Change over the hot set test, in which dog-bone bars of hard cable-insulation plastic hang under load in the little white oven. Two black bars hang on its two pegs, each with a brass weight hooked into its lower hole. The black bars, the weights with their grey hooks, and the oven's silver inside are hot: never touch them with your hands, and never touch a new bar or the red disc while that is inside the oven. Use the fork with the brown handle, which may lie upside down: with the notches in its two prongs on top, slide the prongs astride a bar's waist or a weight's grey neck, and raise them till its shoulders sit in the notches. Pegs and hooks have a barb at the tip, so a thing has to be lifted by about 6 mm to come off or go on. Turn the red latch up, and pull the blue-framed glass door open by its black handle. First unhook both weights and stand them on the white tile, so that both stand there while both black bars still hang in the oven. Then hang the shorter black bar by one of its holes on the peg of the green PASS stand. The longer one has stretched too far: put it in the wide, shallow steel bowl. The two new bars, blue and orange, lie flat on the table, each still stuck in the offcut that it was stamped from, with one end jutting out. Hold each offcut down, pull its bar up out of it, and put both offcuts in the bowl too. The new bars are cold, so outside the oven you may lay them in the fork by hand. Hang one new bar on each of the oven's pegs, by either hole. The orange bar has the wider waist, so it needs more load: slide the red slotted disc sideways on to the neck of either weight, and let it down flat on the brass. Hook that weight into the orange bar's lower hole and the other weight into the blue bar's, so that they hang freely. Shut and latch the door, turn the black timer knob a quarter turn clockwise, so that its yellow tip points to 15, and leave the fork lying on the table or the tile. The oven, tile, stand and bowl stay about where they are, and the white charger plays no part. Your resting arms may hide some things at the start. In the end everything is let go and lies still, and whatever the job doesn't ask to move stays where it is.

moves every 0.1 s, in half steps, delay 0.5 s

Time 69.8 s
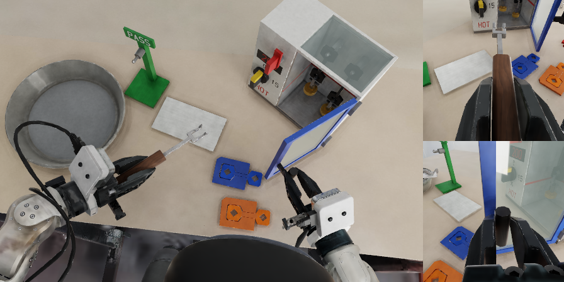C570 R531639287462522590592500538014e575628208 L475637292576535554558500418018e425617222

R564494495502494500494
R557494498502496500494
R541496501500500498494
R537498504500502498500
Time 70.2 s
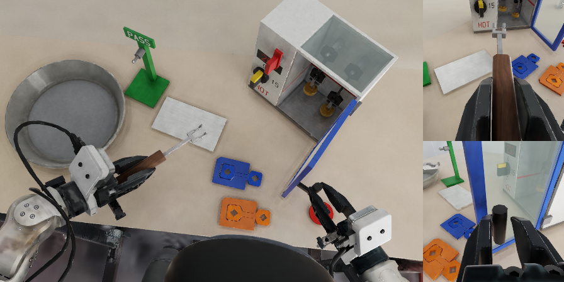C570 R541639281455521587589502545022e578616201 L475637292576535554558500418018e425617222

R531502503
R533504504498500500500
R533504503
R531502503498500498500
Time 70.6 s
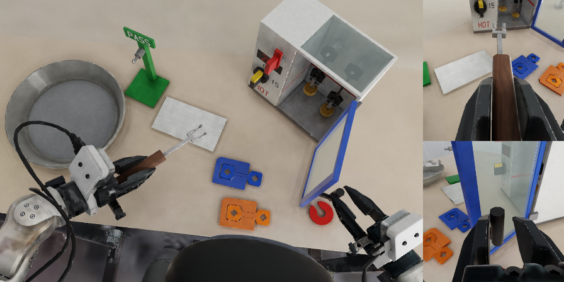C570 R549638279449520584586502551022e578612199 L475637292576535554558500418018e425617222

R529502501
R529502503498500498500
R525502502
R520502501
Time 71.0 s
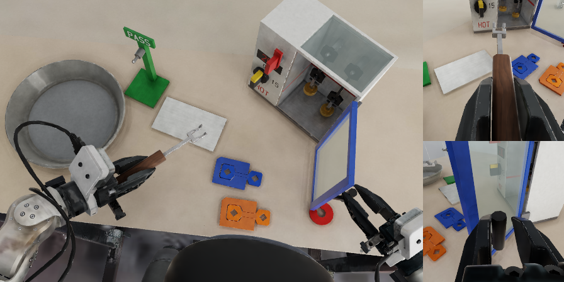C570 R553638280448519583585501552020e579612200 L475637292576535554558500418018e425617222

R514502500
R512502500
R512502500
R512502500
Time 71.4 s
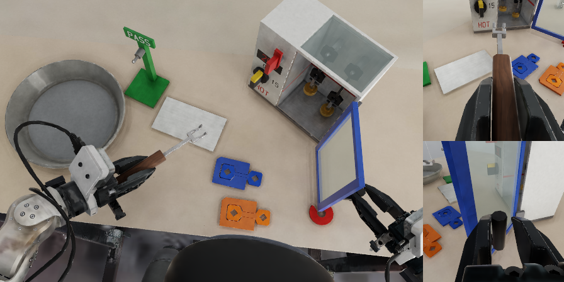C570 R556638280447519583584501554020e579612201 L475637292576535554558500418018e425617222

R510502500
R506500501
hold
hold
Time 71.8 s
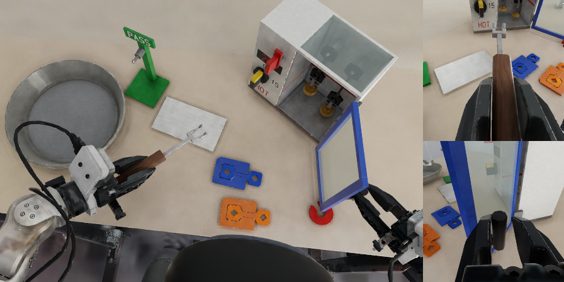C570 R557638280447519583584501554020e579612201 L475637292576535554558500418018e425617222

hold
hold
R509496484 L517508507500498498490
R521492466 L535516514499496496490
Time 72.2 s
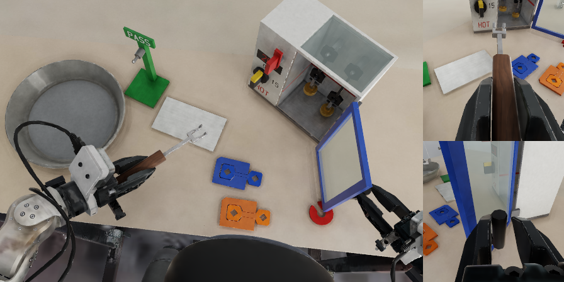C570 R558638280448520583585501553020e579612201 L475637292576535554558500418018e425617223

R525488455502494498500 L574532528497494494490
R525484455501488496500 L601548535493492495490
R513494457498476490500 L629558533491492497490
R503504457494466489500 L640570525486492502490
R480522455490454488500 L648574511487494508490
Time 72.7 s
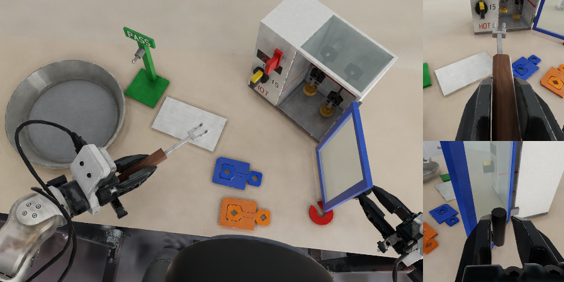C570 R560638279448521583585502552020e579611200 L476637293576534555558501419018e426619225

R466534453487450486500 L649576503490496512490
R454536457485450486500 L638574491492498515490
R453534461485454486500 L631566486498500514490
R465522472488464488500 L602550491500496514490
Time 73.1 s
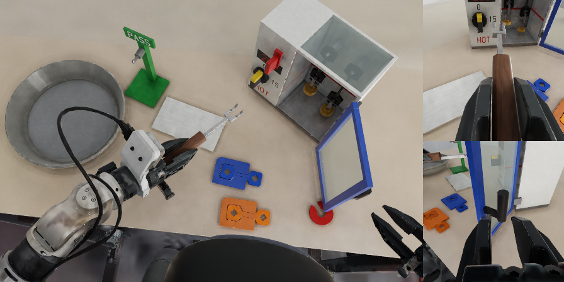C570 R563637270441525577580500560020e578607197 L494641302575529560563499422018e431629239

R476512480490472490500 L577534499504492511490
R488506488493484495500 L552514507503490508490
R493504493496492499500 L540504511505492503490
R497504496 L526496508504496501490
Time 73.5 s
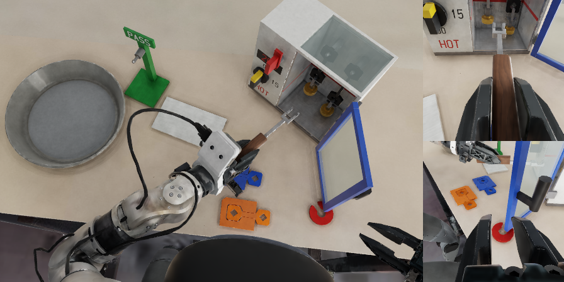C570 R558641264426533559562499579020e579606200 L518650304572533561565496424018e448642253

R497504496 L514494502
L510488498
L511486496
L511486496
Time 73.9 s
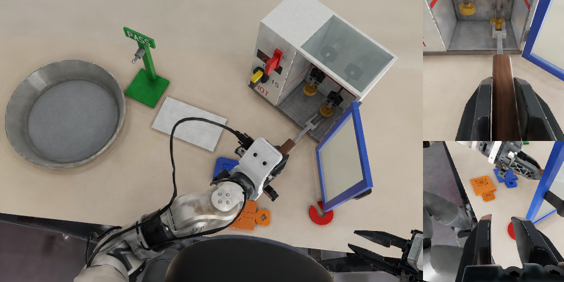C570 R554643261419541542546500589020e581605203 L533657304567538564570500428018e463646256

L511486496
L508490497
L506492497
L504494497
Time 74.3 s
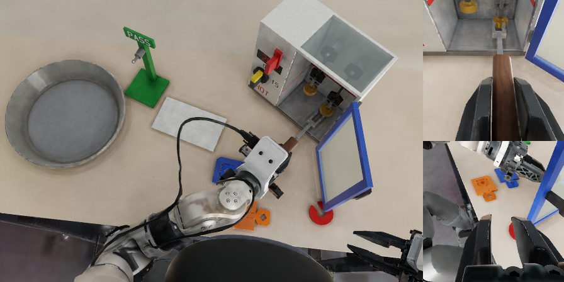C570 R553643261419541542546500589020e581605203 L534658305564539566571501430018e465646256

hold
hold
hold
hold
